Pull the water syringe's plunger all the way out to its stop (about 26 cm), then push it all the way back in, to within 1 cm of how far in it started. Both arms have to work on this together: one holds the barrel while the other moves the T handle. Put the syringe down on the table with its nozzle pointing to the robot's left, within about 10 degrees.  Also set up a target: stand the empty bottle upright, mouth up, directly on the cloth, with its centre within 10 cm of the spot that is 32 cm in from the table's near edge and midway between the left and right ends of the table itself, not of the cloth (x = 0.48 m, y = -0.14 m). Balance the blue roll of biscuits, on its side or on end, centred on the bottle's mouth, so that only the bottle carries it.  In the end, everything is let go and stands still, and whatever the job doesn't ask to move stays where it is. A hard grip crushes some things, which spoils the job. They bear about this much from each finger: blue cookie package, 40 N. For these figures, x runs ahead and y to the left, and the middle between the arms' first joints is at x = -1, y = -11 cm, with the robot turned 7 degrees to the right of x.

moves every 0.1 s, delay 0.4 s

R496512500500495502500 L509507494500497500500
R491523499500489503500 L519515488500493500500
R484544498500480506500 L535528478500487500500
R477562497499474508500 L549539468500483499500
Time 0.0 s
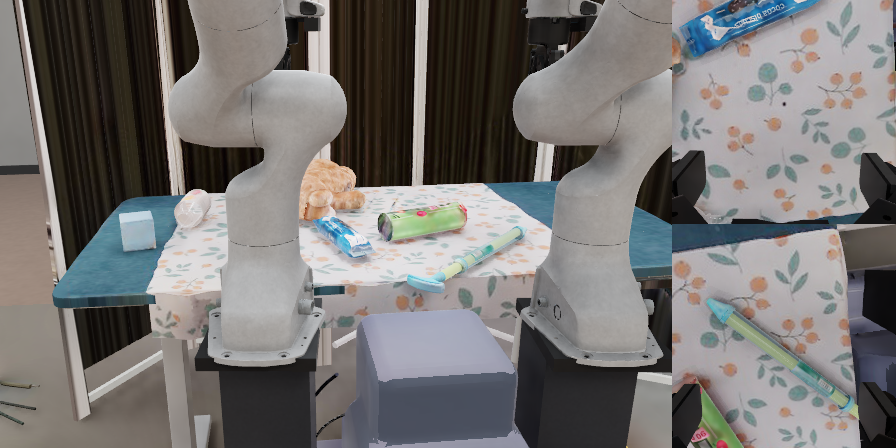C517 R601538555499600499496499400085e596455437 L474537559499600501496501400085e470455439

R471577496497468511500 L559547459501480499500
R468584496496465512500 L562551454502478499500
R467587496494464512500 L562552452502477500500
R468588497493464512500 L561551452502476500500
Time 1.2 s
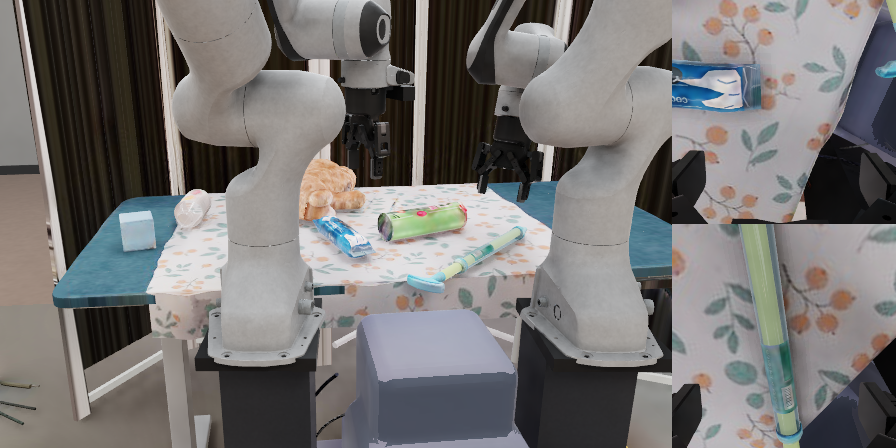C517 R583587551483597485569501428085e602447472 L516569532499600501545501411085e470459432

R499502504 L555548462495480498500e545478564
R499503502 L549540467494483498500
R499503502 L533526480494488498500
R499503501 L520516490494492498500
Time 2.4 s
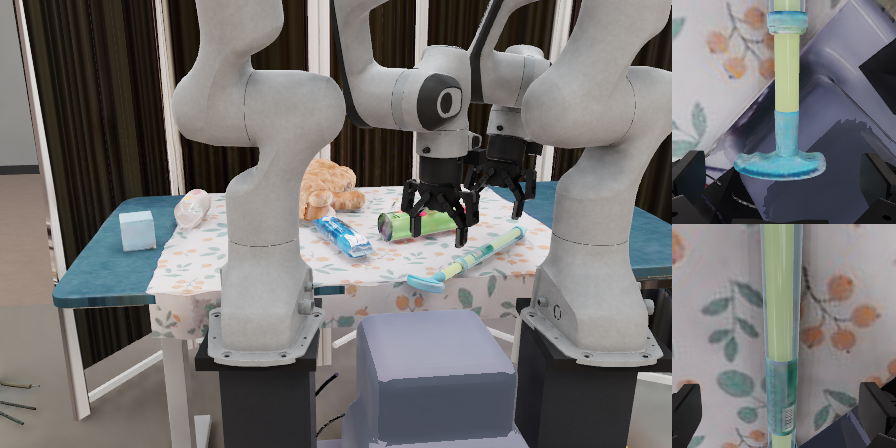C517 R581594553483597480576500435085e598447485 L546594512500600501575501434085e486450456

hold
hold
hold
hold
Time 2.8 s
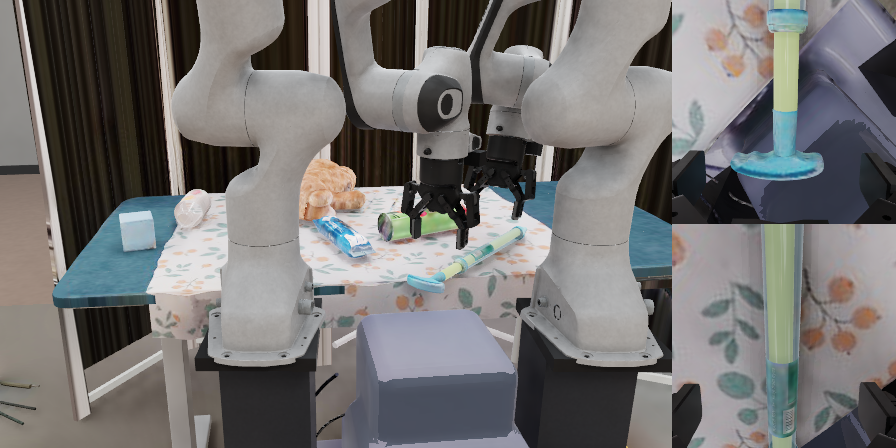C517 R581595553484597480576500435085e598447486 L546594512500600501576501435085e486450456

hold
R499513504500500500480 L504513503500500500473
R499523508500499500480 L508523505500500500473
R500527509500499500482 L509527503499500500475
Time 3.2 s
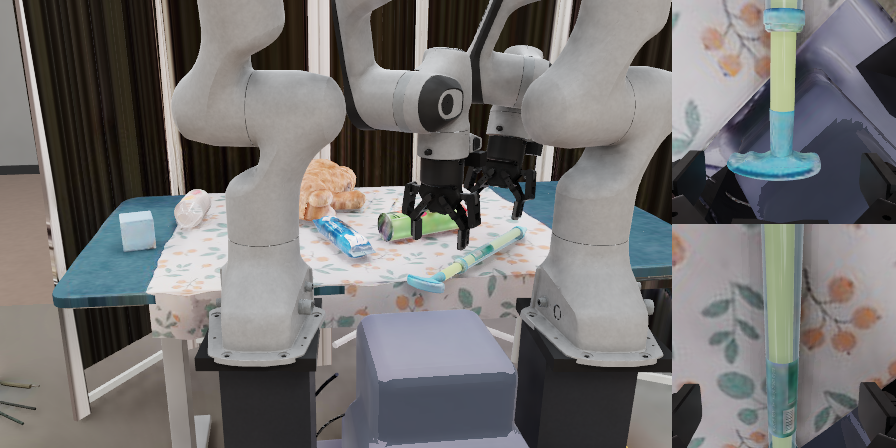C517 R581595553484597480576500435085e597447486 L546595511500600500576500435085e486450457

R501532506 L509530498496499499490
R501531504 L506524494494499497500
R501523502 L506519494494498497500e486502594
R500519501 L504517494495498497500e484506585
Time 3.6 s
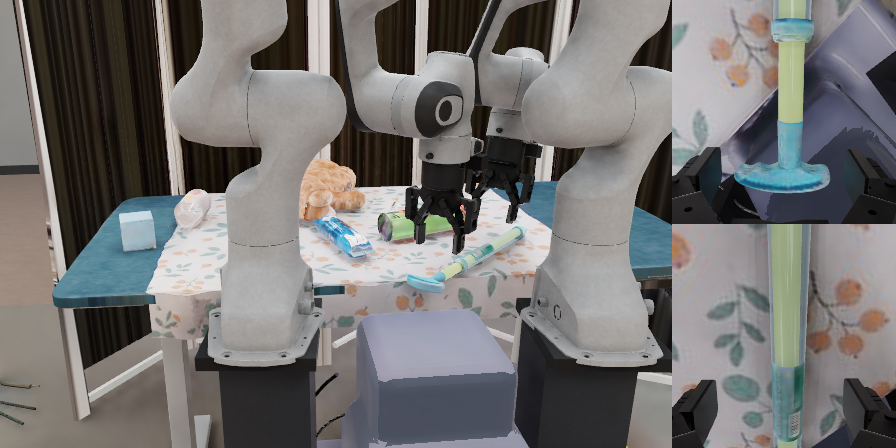C517 R580596554482597482576502435067e597448488 L546597514498600504576504435063e489450462

R498516501 L500517493495498499500e489509572
R497514501 L497520492496499500500e497511557
R497511501 L496518491497500501500
R498510499 L495515491498500502500
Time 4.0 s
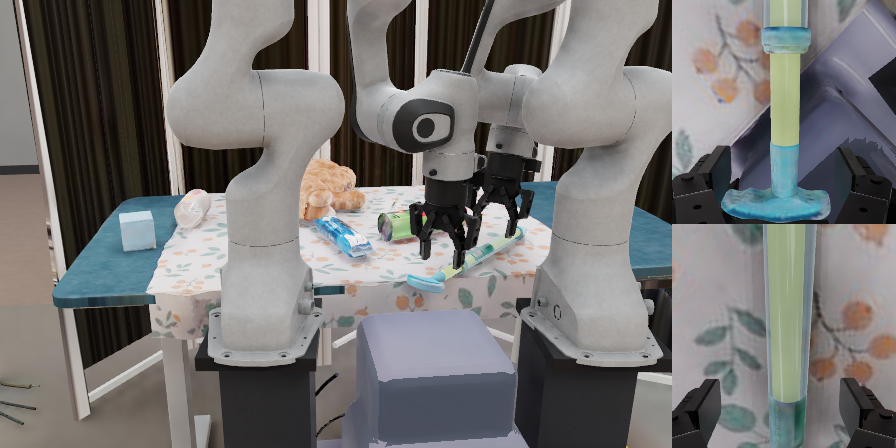C517 R581604554483597481576501435065e593450497 L549603514499600504576503435058e491449482

R498510498 L495510494
R499510497 L494508497
R499511495 L493507499
R499509495 L494506499
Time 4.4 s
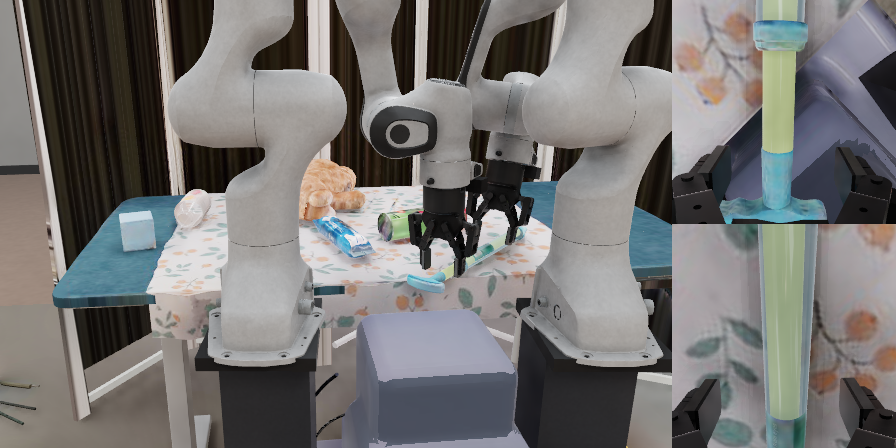C517 R581607554483597481576501435065e591451500 L549607514502600501577499436058e489451498

R499507496 L495505499
R499504497 L497503499
R499503498 L498502500
R499502498 L498502500
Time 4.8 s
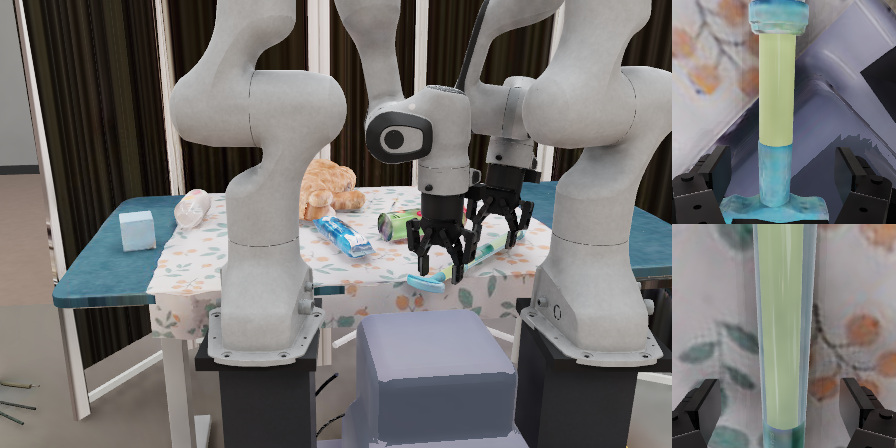C517 R581610554483597481576501435065e590452503 L547610512501600500577499436058e490453502

R499502498 L498502500
R499502498 L499501500
R500502498
R501501498
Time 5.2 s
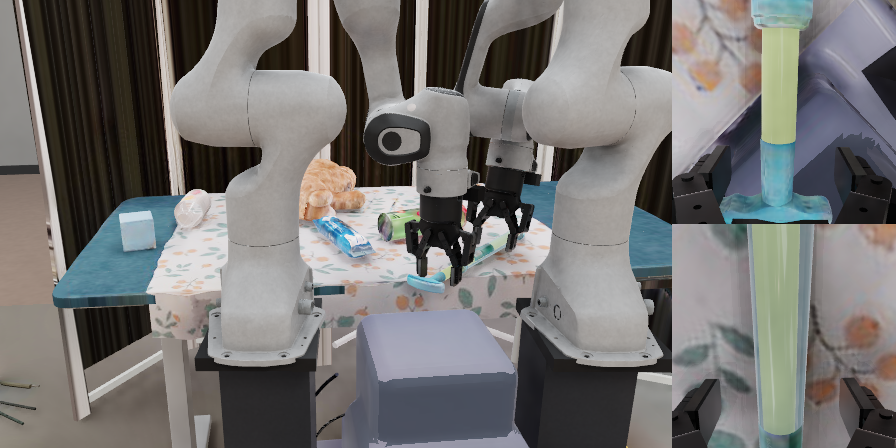C517 R581611553483597480576500435065e589453504 L547611512501600500577499436058e490453503

R502500498
R502499499 L498500502
L498500501
hold
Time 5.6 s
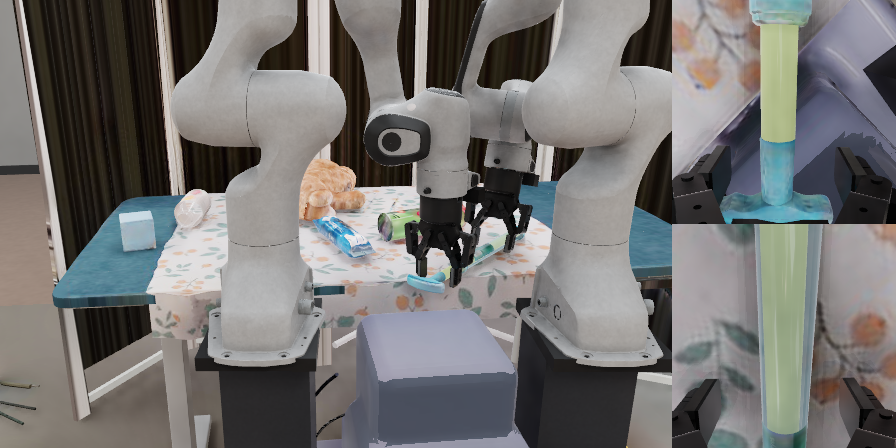C517 R580611553483597480577500436065e589453504 L547611511500600500576500436058e491453503

hold
hold
hold
R499499500500500500460 L500500500500500500460
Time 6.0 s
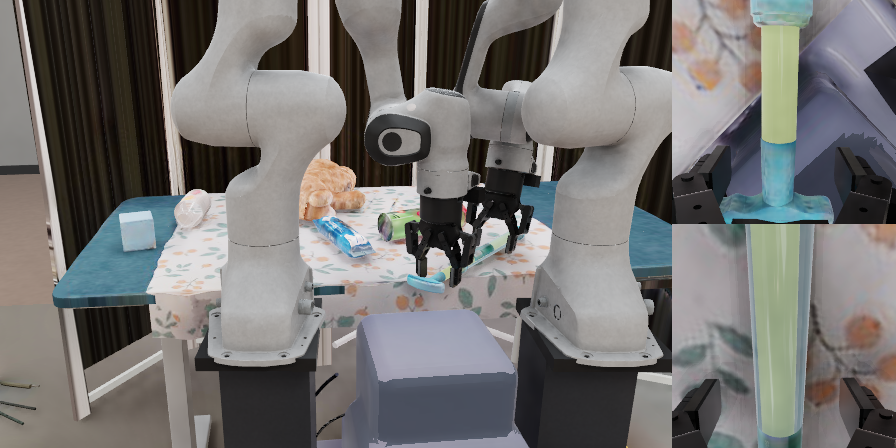C517 R581611553483597480576500435065e589453504 L547611512500600500576500436058e491453503

R499499500500500500460 L500500500500500500460
R499499500500500500460 L500500500500500500460
R499499500500500500460 L500500500500500500460
R499499500500500500466 L500500500500500500473
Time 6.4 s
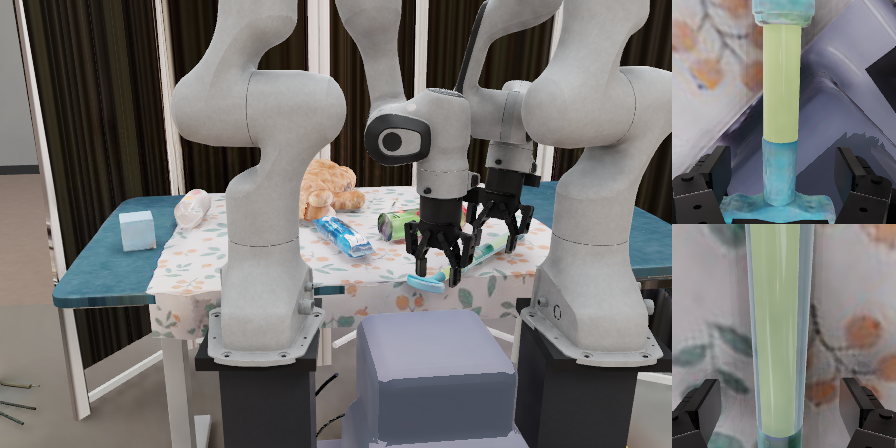C517 R581611553483597480576500435064e589453504 L546611512500600500576500436057e491453503

R499499500500500500475 L500500500500500500482
R500499499500500500475 L500500500500500500482
R500499500500500500475 L500500500500500500482
hold
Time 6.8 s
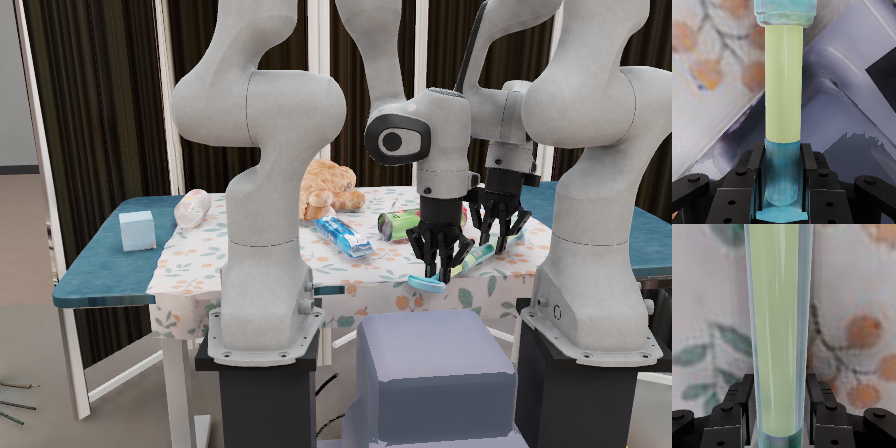C517 R581611553483597480576500435025e589453504 L546611512500600500577500436018e491453502

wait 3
R500489499 L500490500
R500480499 L500480500
R501463500 L499465503
R501449502500503500490 L496452508503504499490e496485354
R509444507501508501490 L496449520505509499490e496489356
R516444508500513502490 L498445527506513500490e495493367
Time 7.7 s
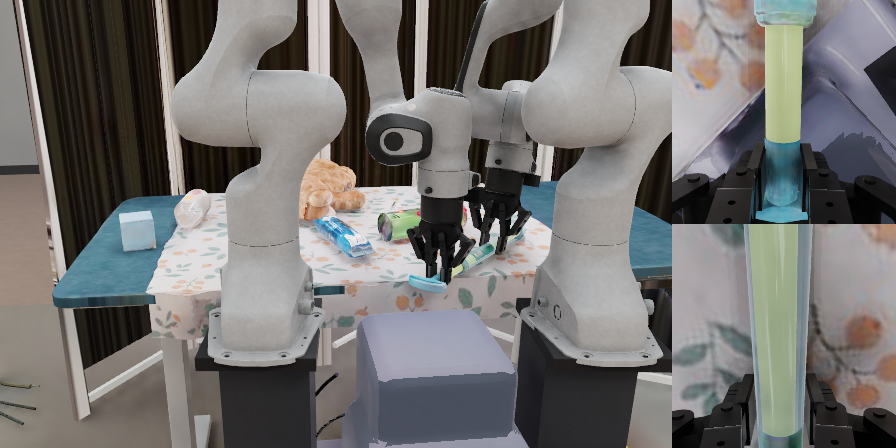C517 R581611553483597480577500436025e589453504 L547611511500600500577500436018e491453502

R534457512500519502490 L508450540506520499490e498496407
R550470516499523502490 L519456550505525498490e500498454
R562483522500527501490 L529469563505528498490
R568493527499528499490 L537483570503528497490
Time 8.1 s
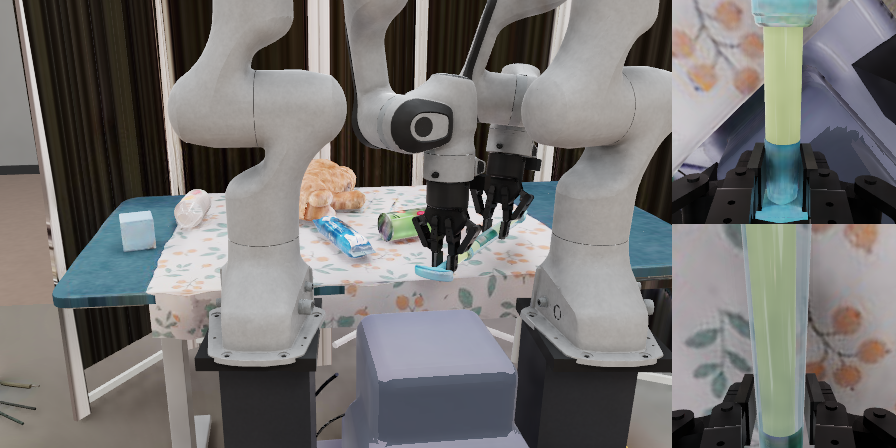C517 R583602554485597480577499436025e594450495 L549604512499600495578498437018e490450489

R569499529498528499490 L542494575499528497490
R569503529497527499490 L546502574495526497490e479523632
R569507529496526499490 L549506574493525496490e482533628
R568510529495526500490 L551508573492525497490
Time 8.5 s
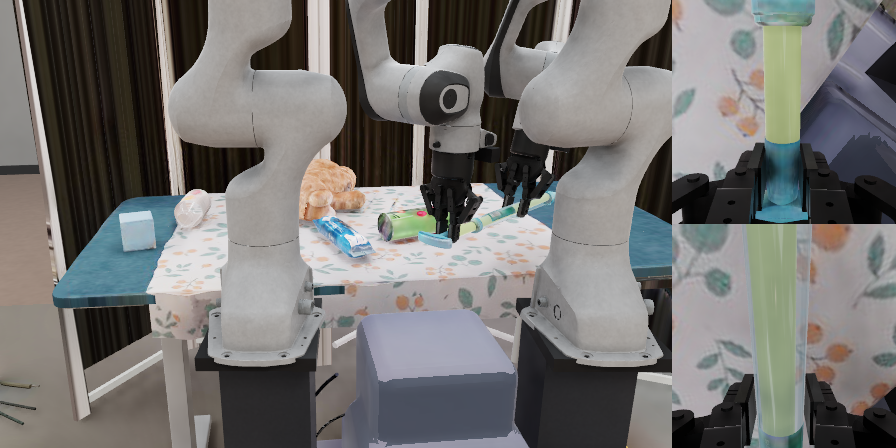C517 R595592559478597486562502421025e600448486 L553593525497600502561504421018e490449476

R559511525495522500490 L535510561493521498490
R550510521495519501490 L518508550495519499490
R535508515496513501490 L486506530497514499490
R524506511497508501490 L458504515499510500490
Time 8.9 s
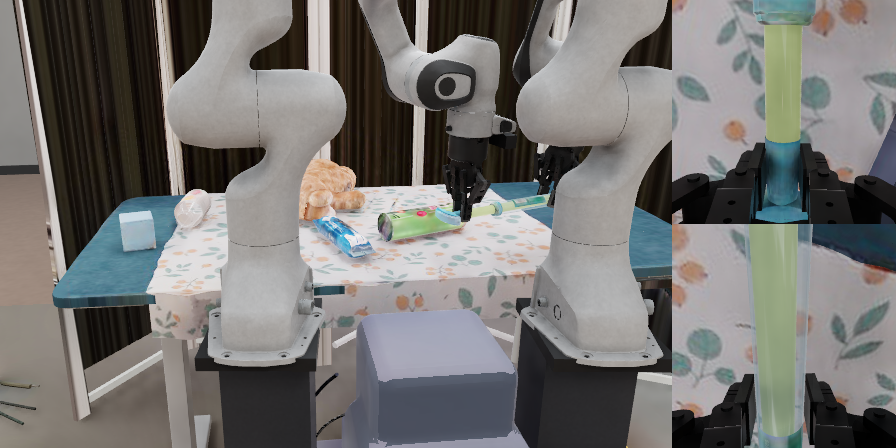C517 R615590567476597495537504407025e603448488 L565590547498600505537505407018e487452502

R515504508497505501490 L433502502501506501490
R511502505498503501490 L417500493501504501490
R509502504 L406498487502503501490
R509501503 L400497486504502502490e517462401
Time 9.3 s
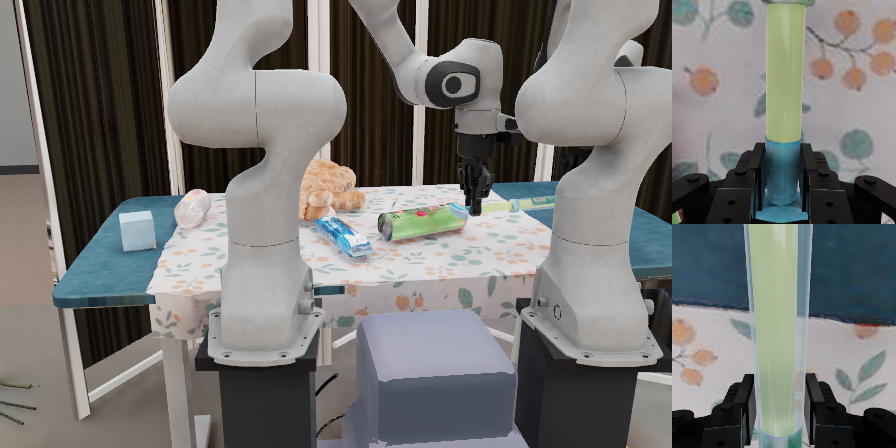C517 R627592572476597497520502402025e604450496 L571592560501600499522499402018e484460519

R510502504 L397499486506501504490e543468383
R511501505 L395500487508501506490e555478381
R511501506 L397500489510501508490e552487391
R509501506 L399498490510501509490
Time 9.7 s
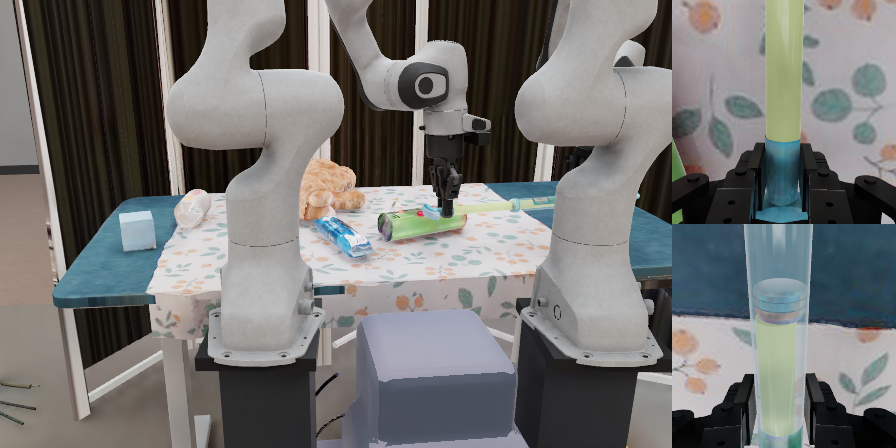C517 R628592572475597496518501402025e604451498 L555593559505600494518493402018e479456512

R505501504 L414496492509502508490
R501501502 L430496493507502507490
R499502499 L449497494505501505490
R498502498 L462497495504501503490
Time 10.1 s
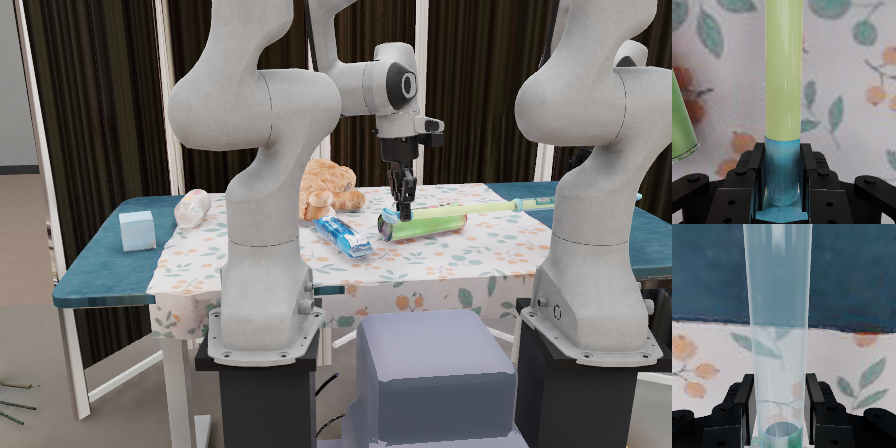C517 R630592572475597496518501402025e604451499 L532593554507600493518492402018e485449490

R498502498 L473497496504501502490
L478497497503501503490
L478498498503501503490
L478498498503501503490
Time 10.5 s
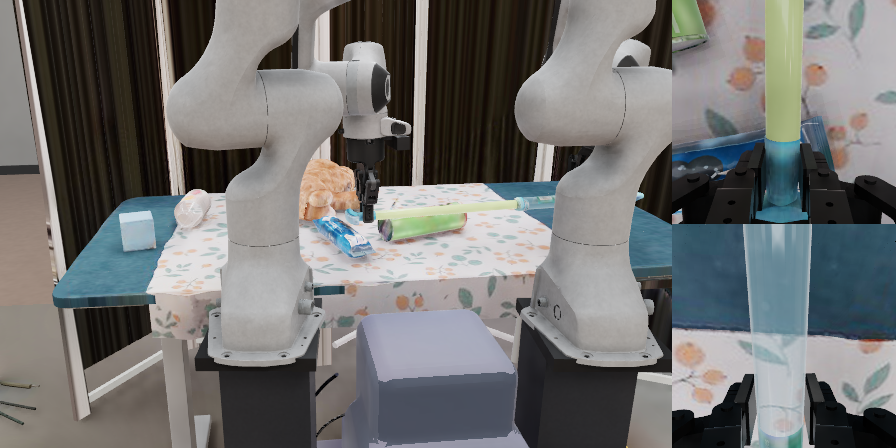C517 R631592574474597496517500401025e604451500 L515593553502600497518497402018e489448477

L478498498503501503490
L478498498503501503490
L479498498503501503490
L480498498503501503490
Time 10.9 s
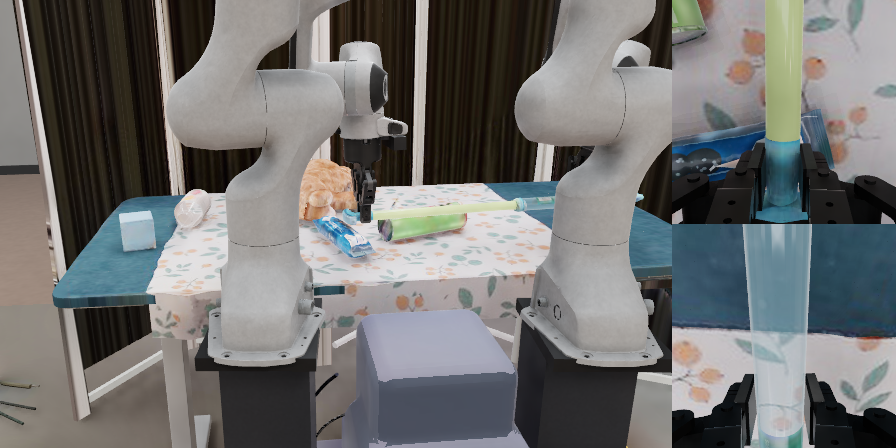C517 R631592573474596495517500401025e604452500 L515593552503600497518497402018e489448476

R502500500 L481498498503501503490
R502500499 L481498499503501503490
R502500499 L493498501503501503490
R502500500 L506498503503501503490
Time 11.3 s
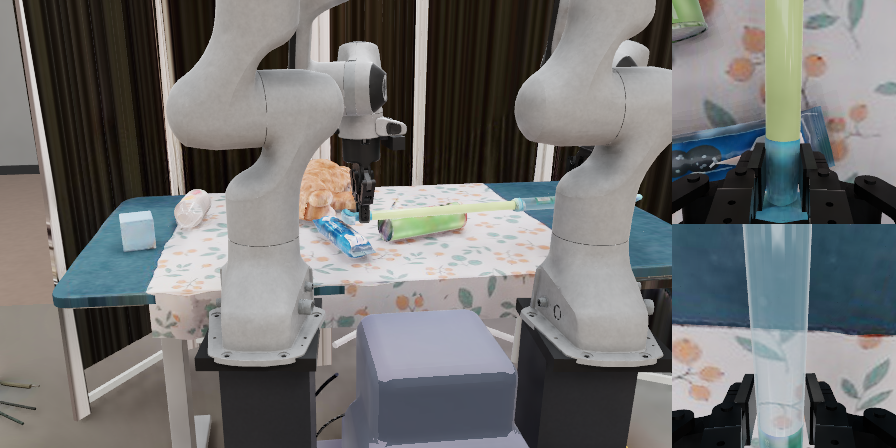C517 R630592573474596495517500402025e604452500 L514593552503600497518497402018e490448476

R502500500 L528498507503501503490
L549498511503501503490
L570498515502501502490
R496499499 L584500518
R495499499 L590501518499500496490
R495499499 L575501515497499492490e448510596
R495499498 L582501515495499490490e455519599
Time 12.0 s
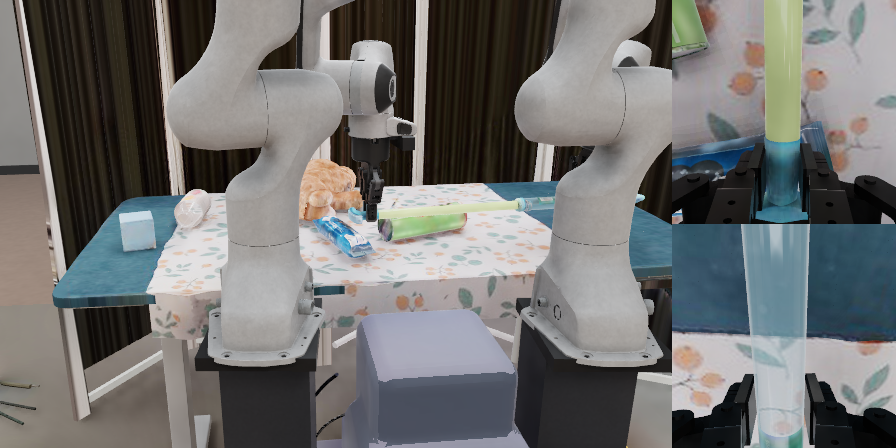C517 R632592573475597496516500401025e604452500 L520592553498600500517500402018e490449477

R495499498 L588502516495499490490
R495499498 L595502516495499492490
R495499498 L596502515496499494490
R496499498 L592502515497499496490
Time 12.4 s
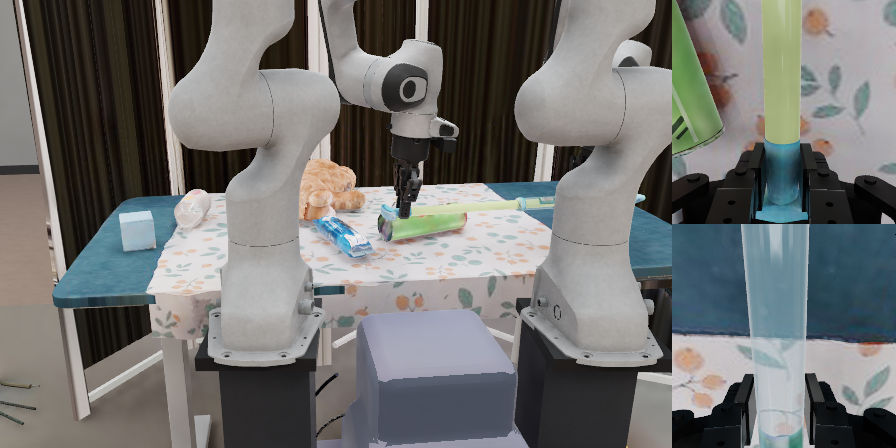C517 R632592574475597496516500401025e604452500 L537592557492600504516506402018e486450492

R498499499 L579503514498500496490
L569503514498500496490
L553503512498500496490
L541503510499500497490e515520522
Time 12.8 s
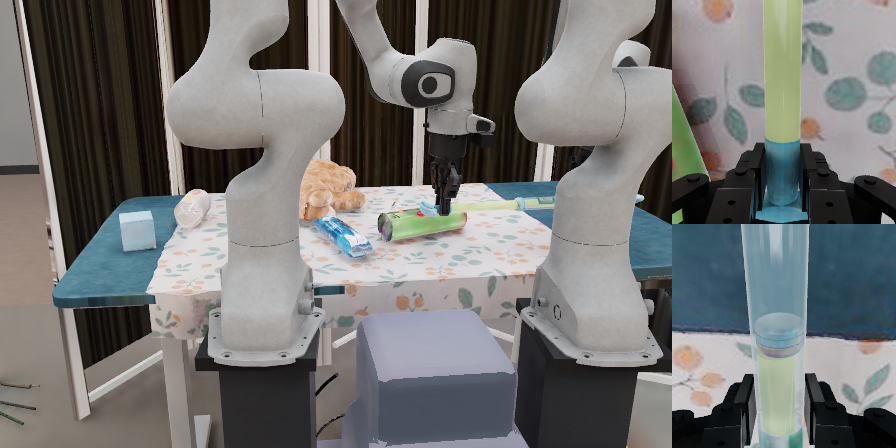C517 R631593573475597496516500401025e604452501 L559592560497600502517502402018e482456512

L529503508e511514515
L520502506
L514502504
L512502503
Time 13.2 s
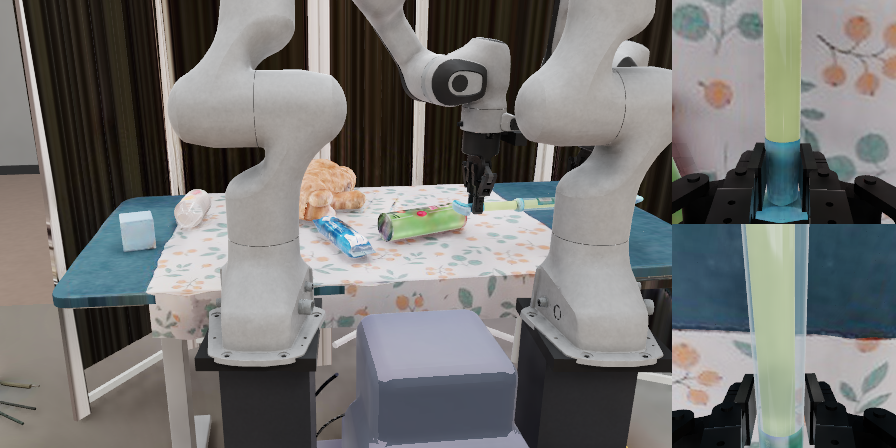C517 R631593573475597495517499401025e604452501 L575592563498600500517501401018e487463522

L512502503
L512502503
L512502503
L511501502
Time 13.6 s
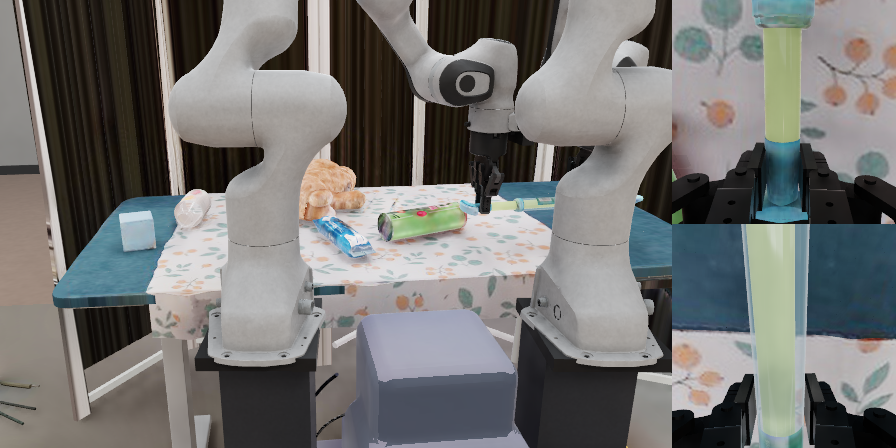C517 R631593573475597496517500401025e604452501 L578592564498600500517501401018e489464524

R498499499 L511501502
R498499499 L510501502
R498499499 L510501502
R498499498 L510500502500500498534
R498499498 L510500502500500498534
R498499498 L510500502500500498534
R498499498 L508500502500500498524
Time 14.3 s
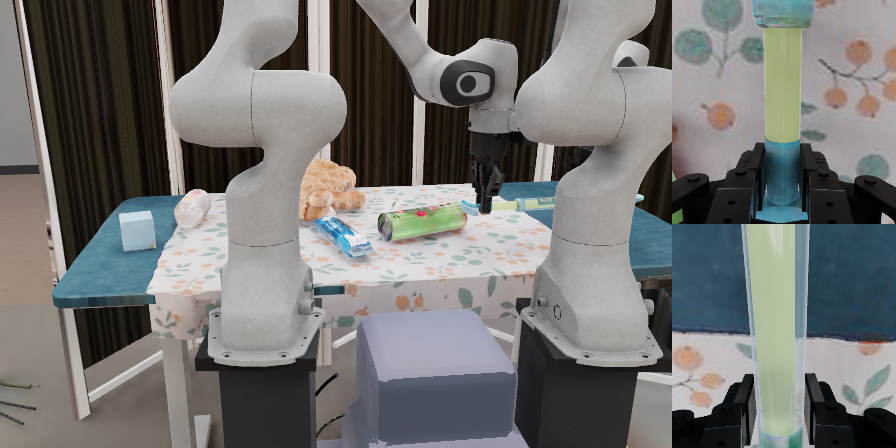C517 R631593574476597496517500401025e604452500 L578592564498600500517500401018e490465524

R500500497 L503490502500499499524
R501501497 L499479502500499499512
R501489498499491501490 L490466503501498499510
R500478498499483501490 L480456502500496499500
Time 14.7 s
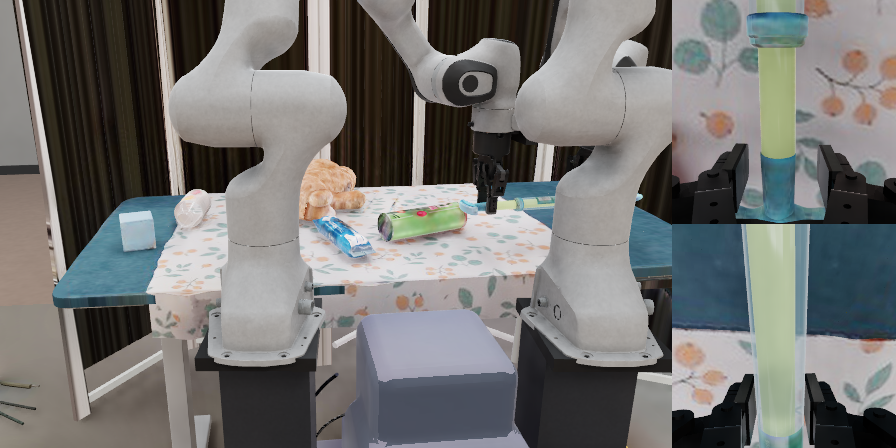C517 R630592574475597496517500401025e604451500 L581592564499600500517500401045e490465525

R500457499500469500490 L456458505501492499500
R501441502501459500490 L434464507502489499500
R495435502502450501490 L409480508503485499500
R488437501502446501490 L393494508504483499500
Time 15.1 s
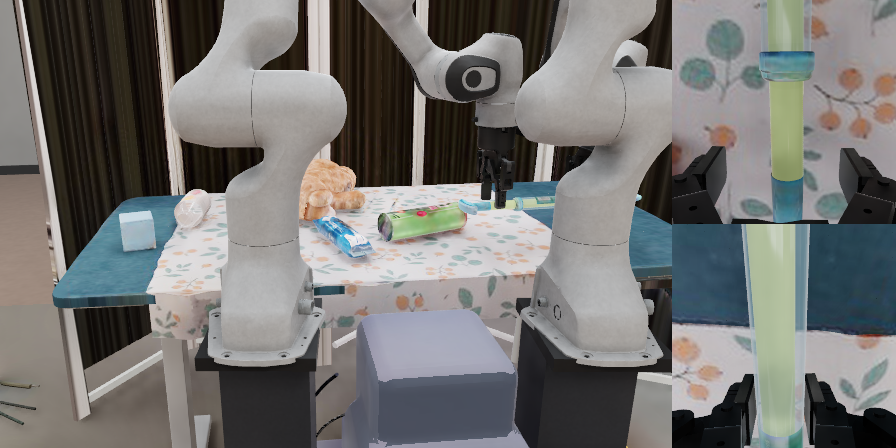C517 R630592573475597494520499402025e604451499 L584588565502600500518499402063e489465524

R472455497502443500490 L384504508506481500500
R460473493501442500490 L380509508507479501500
R446494489500441499490 L379511509509478502500
R437508485499441499490 L379509510510478504500
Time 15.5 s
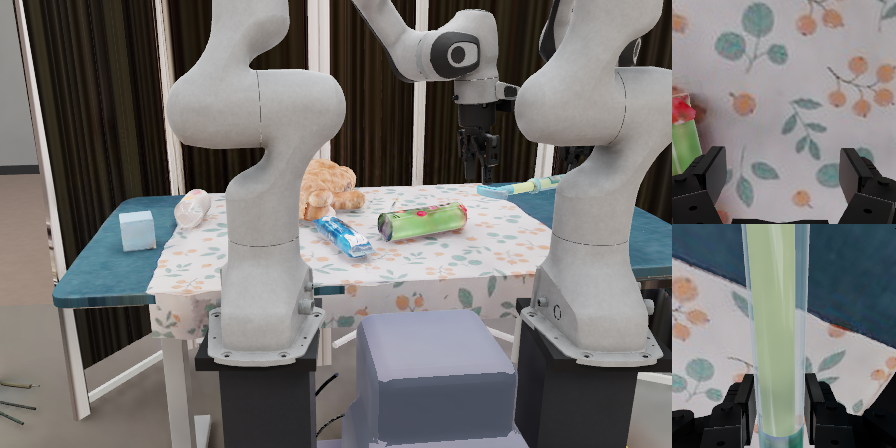C517 R628577571479596484557499418025e605449490 L573578569509600497530495405063e482457515

R433517481499441499490 L381507511511478504500e522493436
R432519480500441500490 L384504512510478503500e512495452
R433518481501441500490 L389503510509478501500
R434516483502441501490 L393503508508478499500
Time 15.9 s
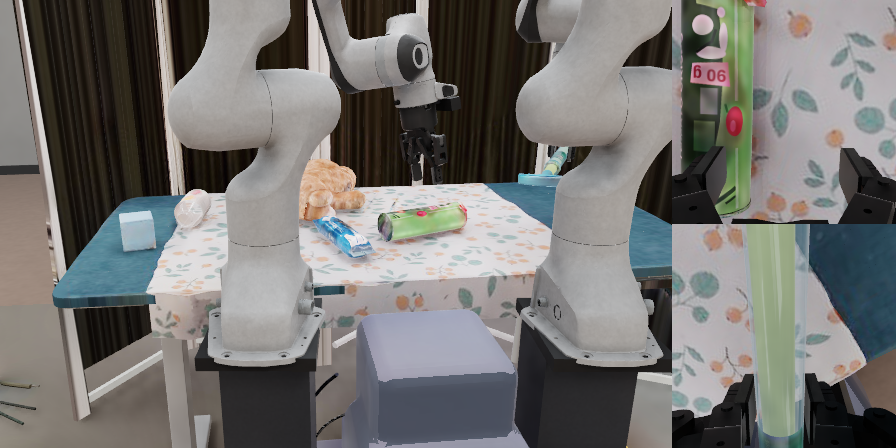C517 R616567569490597476592500462025e603447481 L546580573517599499549491413063e482450496

R435516484502441501490 L395503507508478498500
R436517485502441501490 L396503506508478499500
R445526488501441501490 L395502506508478499500
R453534491501441501490 L395502506507478499500
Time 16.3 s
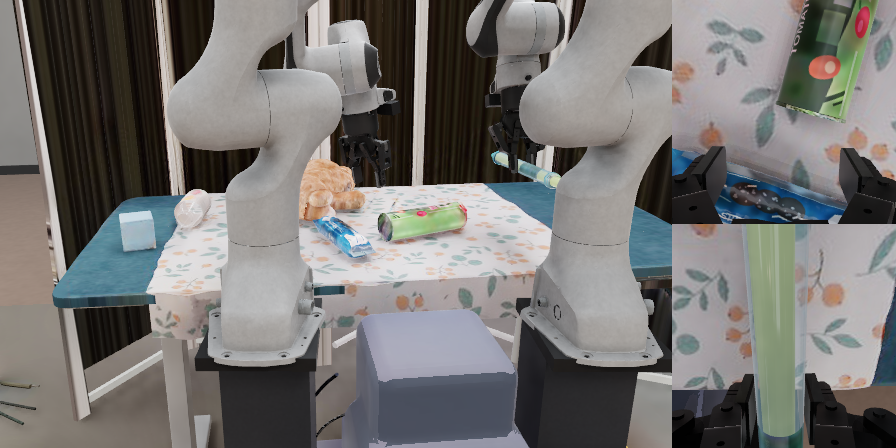C517 R594572563506596473598500519025e600447479 L515582579516598510567497426063e484448486

R469550495500441501490 L396502506507478499500
R481564499499442501490 L397504507507478499500
R490574502498446500490 L399507507507478499500
R493579504497451499490 L401509509507478498500
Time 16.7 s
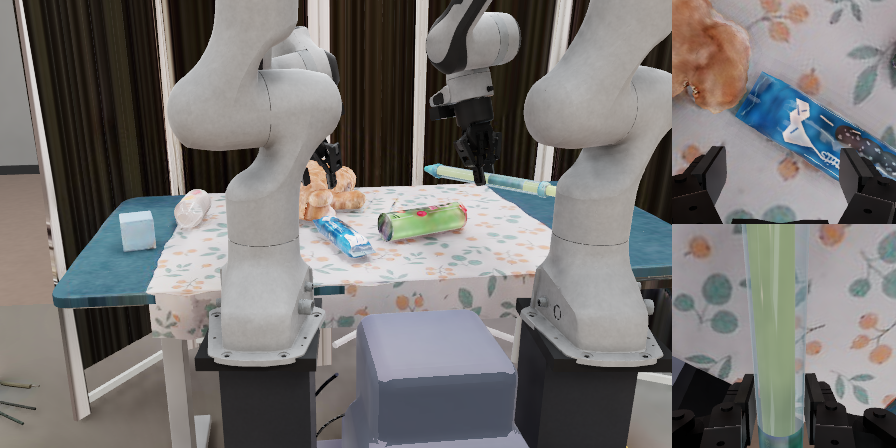C517 R575577558519596482571499571025e597447478 L488584584516597519582498442063e480448487

R494571504497462499490 L402509512507479498500
R494563505497471499490 L402509514508479499500
R496547507497482500490 L404508514508479499500
R499535509497490500490 L406508513507479500500
